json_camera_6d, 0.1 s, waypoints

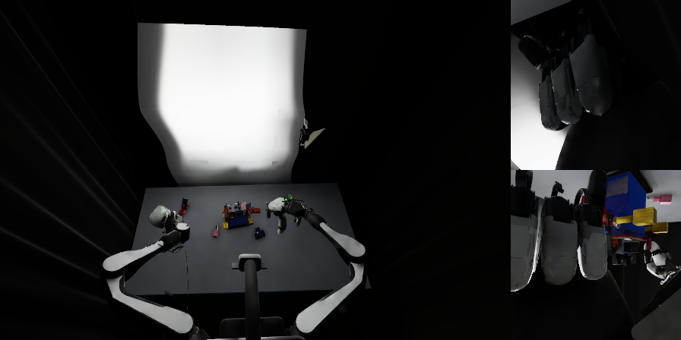R 100 274 1191, -44 82 37, 47 56 -68, 90, tips 24 135 75, 29 18 84, 25 75 10, 40 75 -2, 55 74 -17. L -415 236 1153, 24 -23 94, -92 -37 14, 40, tips 34 -106 71, 35 -41 73, 16 -73 11, 30 -72 -4, 44 -72 -18. Camera 1192, 3 -62 -79
{"right": {"position": [0.100, 0.274, 1.191], "rotation": [0.764, 0.128, 0.633, 0.472, 0.558, -0.683], "gripper": 0.090, "thumb": [0.024, 0.135, 0.075], "index": [0.029, 0.018, 0.084], "middle": [0.025, 0.075, 0.010], "ring": [0.040, 0.075, -0.002], "little": [0.055, 0.074, -0.017]}, "left": {"position": [-0.415, 0.236, 1.153], "rotation": [-0.319, 0.900, 0.296, -0.918, -0.372, 0.142], "gripper": 0.040, "thumb": [0.034, -0.106, 0.071], "index": [0.035, -0.041, 0.073], "middle": [0.016, -0.073, 0.011], "ring": [0.030, -0.072, -0.004], "little": [0.044, -0.072, -0.018]}}

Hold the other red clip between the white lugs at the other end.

{"right": {"position": [0.100, 0.274, 1.191], "rotation": [0.763, 0.129, 0.634, 0.471, 0.560, -0.681], "gripper": 0.095, "thumb": [0.024, 0.135, 0.075], "index": [0.030, 0.019, 0.084], "middle": [0.025, 0.075, 0.010], "ring": [0.040, 0.075, -0.002], "little": [0.055, 0.074, -0.017]}, "left": {"position": [-0.399, 0.253, 1.186], "rotation": [-0.252, 0.917, 0.309, -0.927, -0.320, 0.194], "gripper": 0.045, "thumb": [0.034, -0.106, 0.071], "index": [0.035, -0.041, 0.073], "middle": [0.016, -0.073, 0.011], "ring": [0.030, -0.072, -0.004], "little": [0.044, -0.072, -0.018]}}
